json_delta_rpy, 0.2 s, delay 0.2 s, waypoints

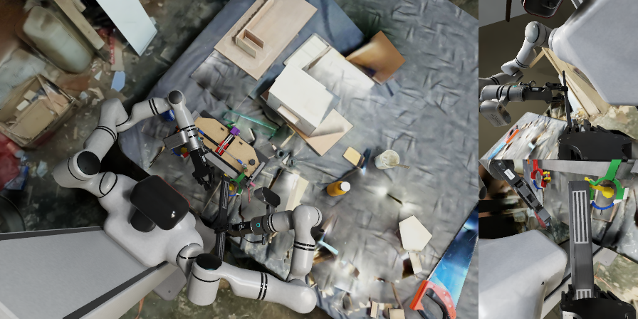R 101 -196 217, -62 50 -61, 16 -68 -71, 42. L 192 -55 207, -50 -84 -21, -61 51 -61, 18. Camera 179 -200 1321, 14 11 -98, 63 -78 0

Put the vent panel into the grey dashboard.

{"right": {"position": {"x": 17.3, "y": 34.1, "z": -7.3}, "rotation": {"roll": 1.0, "pitch": 0.1, "yaw": 0.6}, "grip": 0.00}, "left": {"position": {"x": 0.5, "y": -0.2, "z": 0.0}, "rotation": {"roll": 0.0, "pitch": 0.1, "yaw": 0.1}}}
